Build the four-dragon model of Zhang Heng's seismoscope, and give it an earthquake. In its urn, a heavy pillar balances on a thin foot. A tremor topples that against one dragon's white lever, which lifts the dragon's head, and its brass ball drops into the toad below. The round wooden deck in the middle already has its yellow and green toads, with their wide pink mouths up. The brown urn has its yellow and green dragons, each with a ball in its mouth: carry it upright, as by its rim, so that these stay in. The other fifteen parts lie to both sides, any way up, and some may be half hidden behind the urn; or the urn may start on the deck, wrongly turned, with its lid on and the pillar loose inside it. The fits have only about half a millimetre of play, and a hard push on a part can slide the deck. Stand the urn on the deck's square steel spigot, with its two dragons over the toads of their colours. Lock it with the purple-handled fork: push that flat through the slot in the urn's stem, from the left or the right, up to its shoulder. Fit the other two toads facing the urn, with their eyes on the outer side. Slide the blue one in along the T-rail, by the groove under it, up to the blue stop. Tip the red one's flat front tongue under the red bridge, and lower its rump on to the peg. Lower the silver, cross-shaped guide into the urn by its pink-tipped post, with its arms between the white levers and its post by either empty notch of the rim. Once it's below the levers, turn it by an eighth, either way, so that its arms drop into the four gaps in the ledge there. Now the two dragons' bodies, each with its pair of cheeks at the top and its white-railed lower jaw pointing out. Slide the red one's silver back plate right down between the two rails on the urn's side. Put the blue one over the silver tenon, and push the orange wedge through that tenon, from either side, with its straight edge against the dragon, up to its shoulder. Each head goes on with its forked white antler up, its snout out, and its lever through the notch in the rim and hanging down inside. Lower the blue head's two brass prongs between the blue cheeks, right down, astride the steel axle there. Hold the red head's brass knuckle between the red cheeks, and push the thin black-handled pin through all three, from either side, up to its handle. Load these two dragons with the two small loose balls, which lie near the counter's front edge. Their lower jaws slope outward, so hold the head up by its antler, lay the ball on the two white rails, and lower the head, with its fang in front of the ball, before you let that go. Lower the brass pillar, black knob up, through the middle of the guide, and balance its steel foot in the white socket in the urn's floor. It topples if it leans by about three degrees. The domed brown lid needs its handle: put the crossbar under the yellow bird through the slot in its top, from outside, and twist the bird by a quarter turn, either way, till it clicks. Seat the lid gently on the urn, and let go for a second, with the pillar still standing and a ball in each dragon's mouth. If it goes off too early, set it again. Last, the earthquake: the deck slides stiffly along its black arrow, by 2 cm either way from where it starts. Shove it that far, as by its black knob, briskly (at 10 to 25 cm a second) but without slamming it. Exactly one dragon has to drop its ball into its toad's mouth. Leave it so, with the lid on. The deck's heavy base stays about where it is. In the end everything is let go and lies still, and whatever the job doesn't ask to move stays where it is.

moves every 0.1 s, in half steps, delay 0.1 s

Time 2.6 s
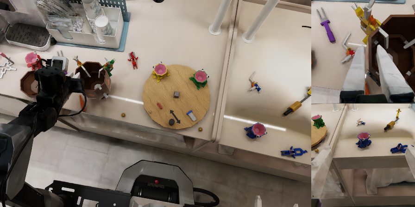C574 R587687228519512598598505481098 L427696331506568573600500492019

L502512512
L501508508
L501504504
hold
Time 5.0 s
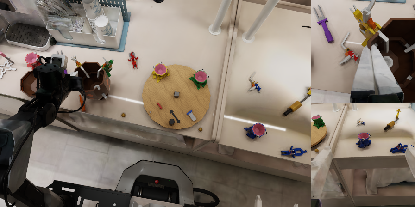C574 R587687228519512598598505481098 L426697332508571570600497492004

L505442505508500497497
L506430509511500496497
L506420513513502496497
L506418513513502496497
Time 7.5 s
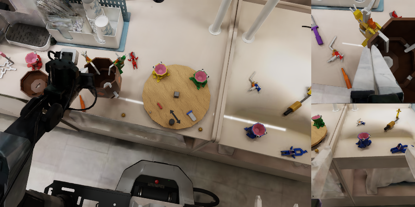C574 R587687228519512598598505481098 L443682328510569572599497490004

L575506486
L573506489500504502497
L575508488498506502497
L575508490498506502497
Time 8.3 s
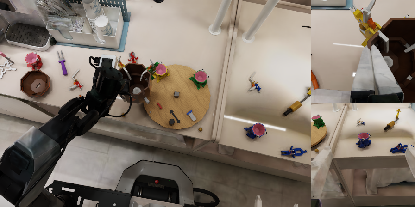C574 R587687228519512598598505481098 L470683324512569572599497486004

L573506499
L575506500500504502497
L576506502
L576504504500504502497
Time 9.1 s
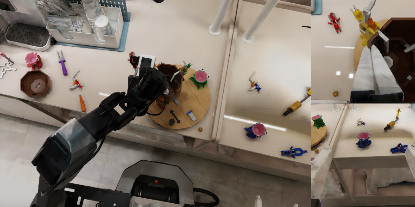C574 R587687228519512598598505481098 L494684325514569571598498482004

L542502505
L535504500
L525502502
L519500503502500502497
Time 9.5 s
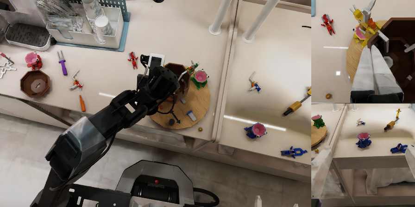C574 R587687228519512598598505481098 L500684326514569571598499481004

L519500503
L518500501
L516502501
L516502501500502502497
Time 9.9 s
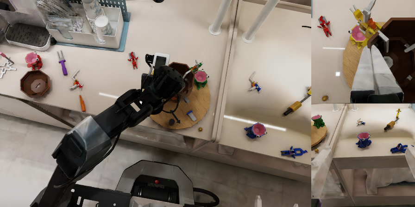C574 R587687228519512598598505481098 L503684327515569571598499481004

L514500499
L508500499
L504500499
hold
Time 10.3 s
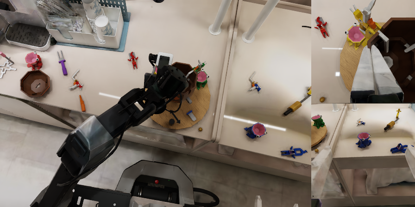C574 R587687228519512598598505481098 L505684327515569571598499480004

hold
L504494497502498502497
L504488497504496501497
L504490497
L502496498
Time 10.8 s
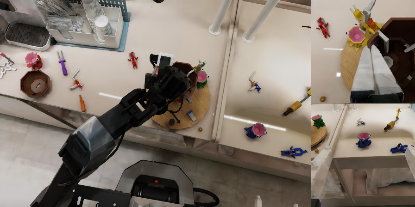C574 R587687228519512598598505481098 L506683327514568572598500481004

L500502498
L500504498
hold
hold
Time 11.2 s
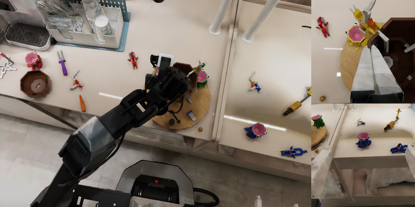C574 R587687228519512598598505481098 L505684326513568572598500481004

L500496502
L500494502
L500496500
hold
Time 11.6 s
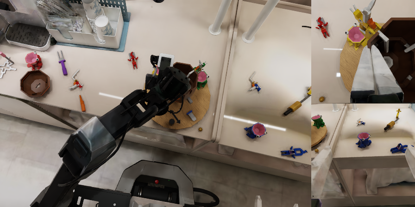C574 R587687228519512598598505481098 L505684326513568572598500482004

hold
hold
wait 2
L498504500
L498510502500502500497
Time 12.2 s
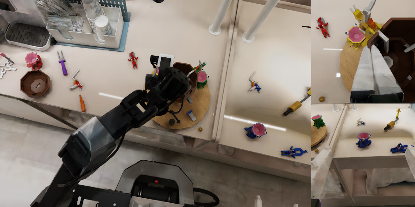C574 R587687228519512598598505481098 L506684326514568572598500482004

L498516502
L498518500
L498514500
L498506502
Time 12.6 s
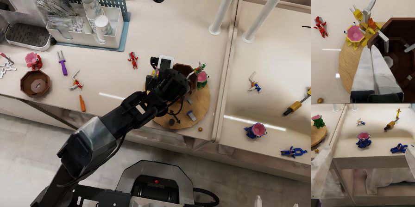C574 R587687228519512598598505481098 L506686326514568572598500481004

hold
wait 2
L498510502
L496516503
L496516501
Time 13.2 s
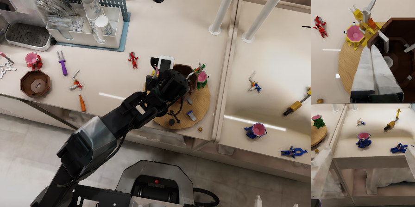C574 R587687228519512598598505481098 L506687326515567572598500480004

L498516500
L498516502
L496520503
L496522503
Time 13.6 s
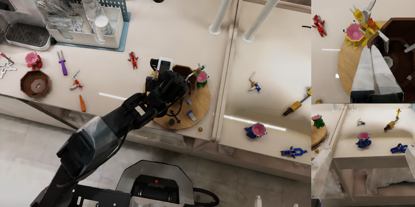C574 R587687228519512598598505481098 L506690326515567572598499480004

L496516501
L498508500
L498508500
L498508500
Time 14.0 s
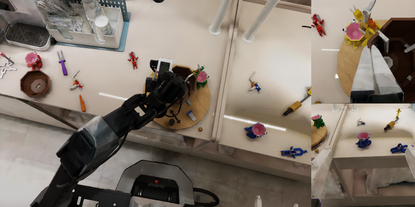C574 R587687228519512598598505481098 L506691327515567572598499480004

L498508500
L498506500
L498506500
L498506500
L498506502
L498506500
L498506500
L498506500
L498506500
L498504500
L498504500
L498504500
L498504500
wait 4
L500504500498500500514
L500504500498500500511
L498504498498500502508
L501508492
L502508491
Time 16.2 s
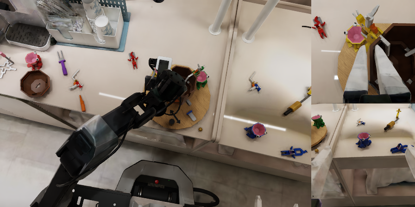C574 R587687228519512598598505481098 L505690328515566573598498482014

L503506493
L503504495
hold
hold
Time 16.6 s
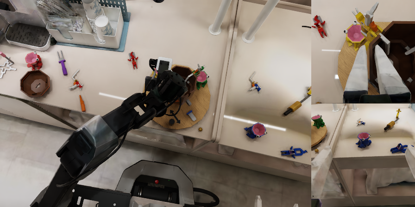C574 R587687228519512598598505481098 L505690327515567573598499481014

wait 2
R501490536482496501500 L496480478
R501480571464492503500 L492460457
R498484610446490504500 L477450462501498496500
R494478633442490505500 L462448479503496493500
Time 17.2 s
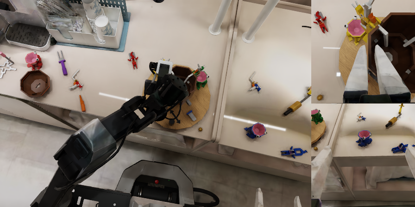C574 R588685238517529594598503481098 L504685321515567572598499481014

R483476650446488504500 L412476506501488496523
R483478654448492503500 L373492527501480496523
R484488625460494501500 L348524538498474498513
R488488590476496500500 L348546538498476500500
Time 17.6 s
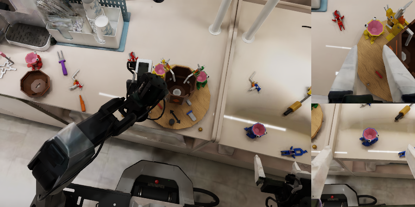C574 R586681263512558581599500485098 L484684325509567574600496492037

R491492540490498500500 L350562536496476503500
R493492518 L349568532496476503500
R494498503 L353568531496476503500
R494498501 L351566531498474502500
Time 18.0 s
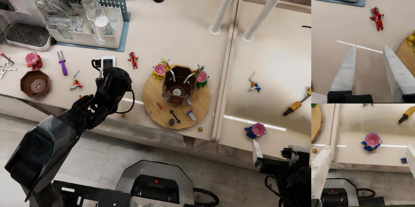C574 R586681268512562578599499485098 L457697331497569573600498506037

R494498501 L353570531498476502500
R494498501 L352574527496476501500
R496498501 L352578525496476501500
L350574527498476502500
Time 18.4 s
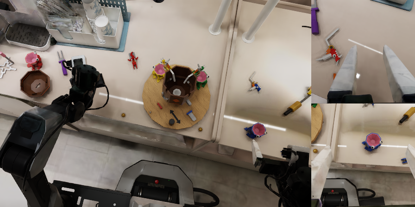C574 R585680268511562578599499486098 L430709337486569571598498521037

L362570523498476502500
L371566519498478502500
L411554522500486500500
L444546527500492500500
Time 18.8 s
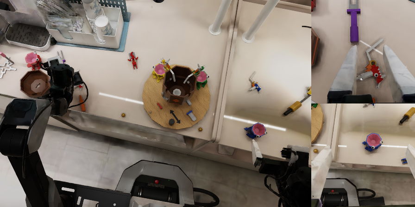C574 R585680268511562578599500486098 L407721341476569568594499534037

L477524518
L490506510
L494498503
L496494503
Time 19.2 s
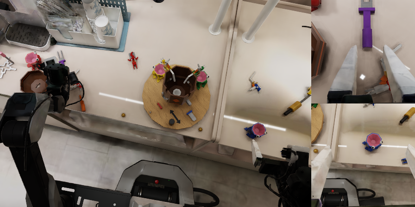C574 R585680268511562578599500486098 L405726343476570567594500534037

L496494503
L496496503
L498496502
hold
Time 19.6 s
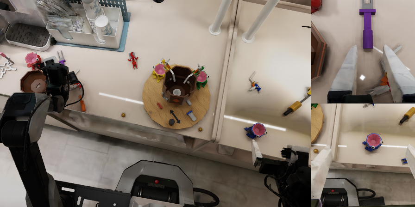C574 R585680268511562578599500486098 L404725343476570567594500534037

hold
hold
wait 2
L496516511
L492532524
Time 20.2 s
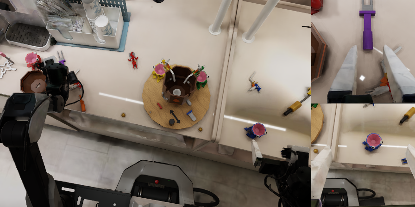C574 R585680268511562578599500486098 L404724344476569568594499534037

L489538526
L489538518
L491526518
L493522520
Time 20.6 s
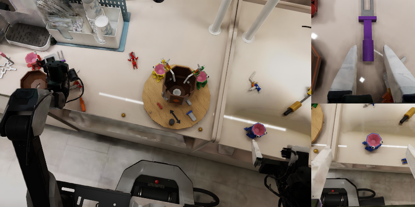C574 R585680268511562578599500486098 L403730349476569568594499534037

L496518511
L498514500
L498508498
L498508498
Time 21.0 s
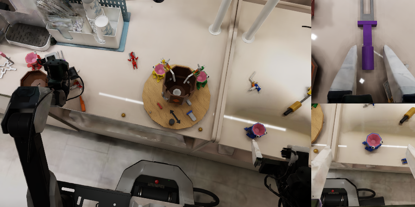C574 R585680268511562578599500486098 L402731351476569568594499534037

L499508496
L499508496
L500504498
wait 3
L500504498
L500504498
hold
hold
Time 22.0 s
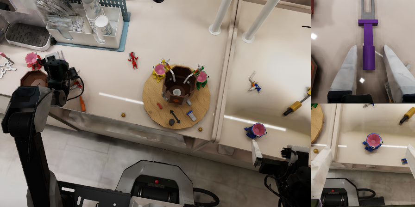C574 R585680268511562578599500486098 L402732351476569568594499534037

hold
hold
L500500498500502500463
L500500498500500500463
L500500500500500500477
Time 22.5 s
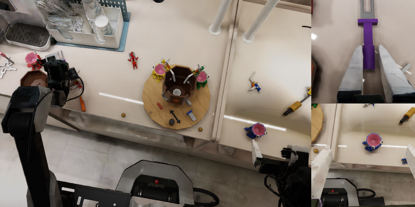C574 R585680268511562578599500486098 L402732350476569568594500533015

L500498500500500500485
L500500500500500500485
L500500500500500500485
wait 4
R476506511502482487472 L500482502
R451512519506462475472 L500464502
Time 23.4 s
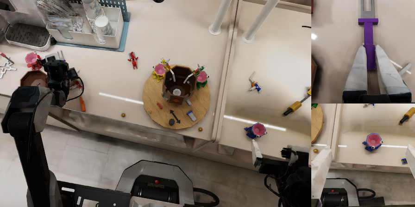C574 R584679269510560579599496490088 L402732350476569568594500534015

R423524524508446464483 L507458495504506497490
R411534524507440460500 L513454494509514496490
R403536526509436458500 L538464463517538495490
R403534528509438458500 L561468436525558491490
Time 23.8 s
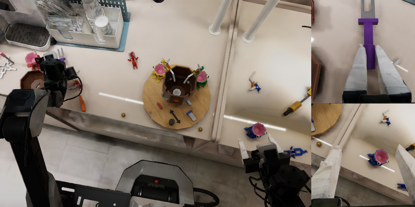C574 R568682275494553585590467527071 L406725349488566575598496520015

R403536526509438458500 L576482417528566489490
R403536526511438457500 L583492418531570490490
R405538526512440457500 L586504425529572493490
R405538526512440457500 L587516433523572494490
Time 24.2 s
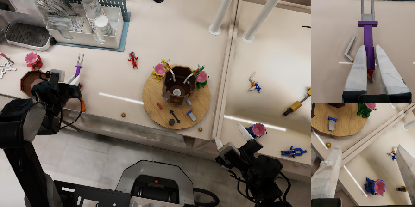C574 R549688281474550582557439555071 L424720335534546582594491466000

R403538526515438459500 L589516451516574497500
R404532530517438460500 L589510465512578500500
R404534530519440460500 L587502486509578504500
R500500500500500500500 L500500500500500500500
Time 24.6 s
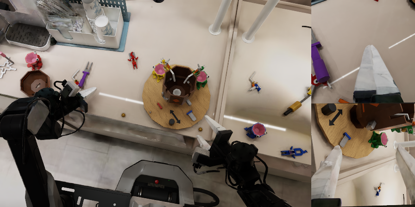C574 R531695286456552573508421561071 L442723326573540555561496421000

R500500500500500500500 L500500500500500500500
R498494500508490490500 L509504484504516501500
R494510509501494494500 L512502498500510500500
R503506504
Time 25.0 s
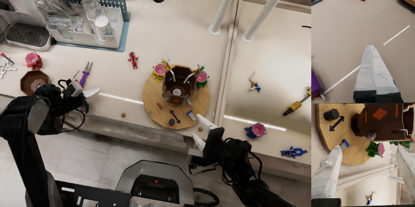C574 R530695285456552573507421561071 L442723326573540555561497421000

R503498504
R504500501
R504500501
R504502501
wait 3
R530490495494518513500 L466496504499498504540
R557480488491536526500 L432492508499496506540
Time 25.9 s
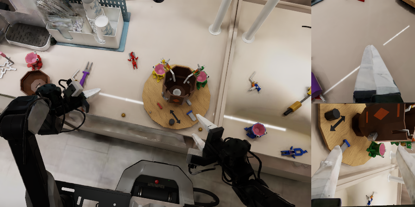C574 R531695285456552573512423563071 L442724326573541554561496421010

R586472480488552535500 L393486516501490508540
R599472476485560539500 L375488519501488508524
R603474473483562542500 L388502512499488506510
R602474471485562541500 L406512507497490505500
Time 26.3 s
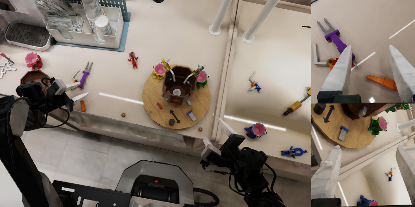C574 R547689281471551581556440557071 L421723328568545558565500424053

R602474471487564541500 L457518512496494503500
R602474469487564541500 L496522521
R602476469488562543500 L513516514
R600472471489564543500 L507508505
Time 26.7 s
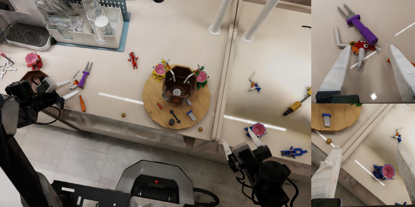C574 R565686274490555583590469531071 L417726330566547559567499426053

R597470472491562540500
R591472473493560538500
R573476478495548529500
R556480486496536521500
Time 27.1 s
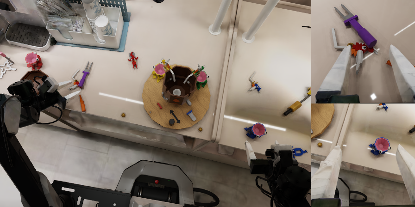C574 R581682269507561579600496495071 L417726330566547559567499426053

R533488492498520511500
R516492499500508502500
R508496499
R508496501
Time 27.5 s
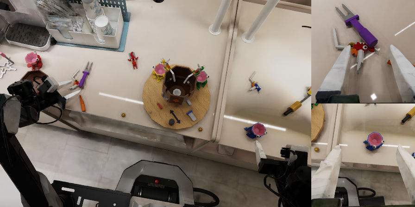C574 R585681268510562578599500487071 L417726330566547559567499426053

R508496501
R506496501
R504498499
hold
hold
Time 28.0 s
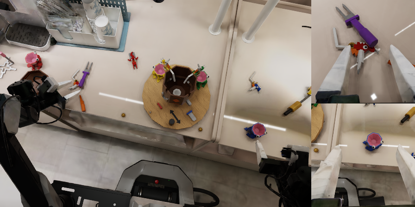C574 R585681268511562578599500487071 L417726330566547559567499426053

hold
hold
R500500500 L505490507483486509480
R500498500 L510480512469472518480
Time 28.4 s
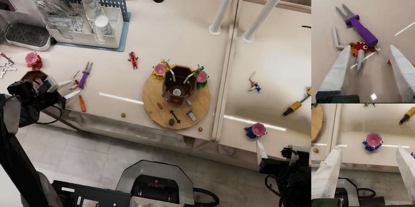C574 R585681268511562578599500486071 L415728331561552560571497430045

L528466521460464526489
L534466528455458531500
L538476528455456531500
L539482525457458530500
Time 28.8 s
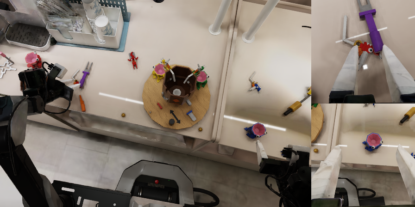C574 R585680268511562578599500486071 L418724335529580553591495459034

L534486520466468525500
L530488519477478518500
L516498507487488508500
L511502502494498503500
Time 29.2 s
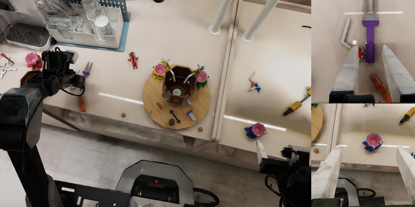C574 R585680268511562578599500486071 L423721339509590542597502477034

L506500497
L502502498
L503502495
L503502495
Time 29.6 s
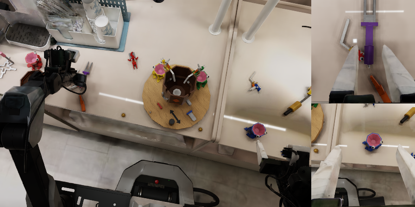C574 R585680268511562578599500486071 L423722338508591541597502477034

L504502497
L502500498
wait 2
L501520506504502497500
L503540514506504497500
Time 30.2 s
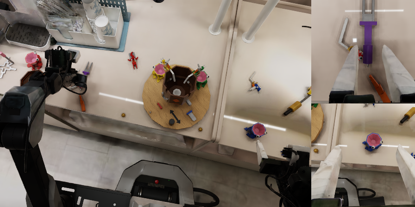C574 R585680268511562578599500486071 L423722339509590542597502476034

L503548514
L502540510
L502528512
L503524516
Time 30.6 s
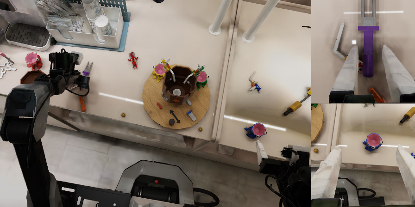C574 R585680268511562578599500486071 L424730340510590542597501476034

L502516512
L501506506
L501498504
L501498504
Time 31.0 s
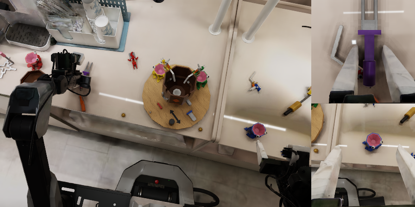C574 R585680268511562578599500486071 L424732341510590542597501475034

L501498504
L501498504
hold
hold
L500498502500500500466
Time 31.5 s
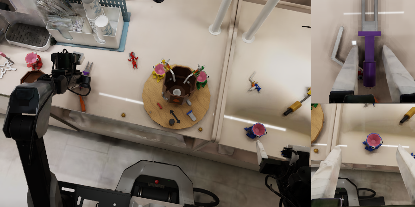C574 R585680268511562578599500486071 L424732342510590542597501475034

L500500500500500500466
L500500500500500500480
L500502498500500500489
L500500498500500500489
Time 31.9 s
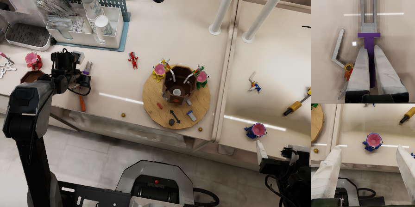C574 R585680268511562578599500486071 L424732342510590543597501475011

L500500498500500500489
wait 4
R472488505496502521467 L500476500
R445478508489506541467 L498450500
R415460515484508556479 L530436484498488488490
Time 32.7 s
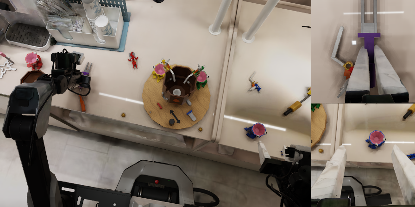C574 R583678268506565576597514480042 L424730341510591540597501475011

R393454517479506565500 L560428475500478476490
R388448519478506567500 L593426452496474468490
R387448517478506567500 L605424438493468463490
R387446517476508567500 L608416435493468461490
